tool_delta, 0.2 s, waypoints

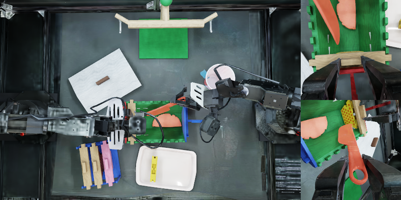R 63 733 42, -76 64 -14, -65 -72 25, 21. L -84 791 -24, 43 90 0, 1 0 -100, 33. Camera 900, -2 100 7, 100 2 0

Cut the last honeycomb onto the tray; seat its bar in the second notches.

R490489504502499505479 L500500500500500500467
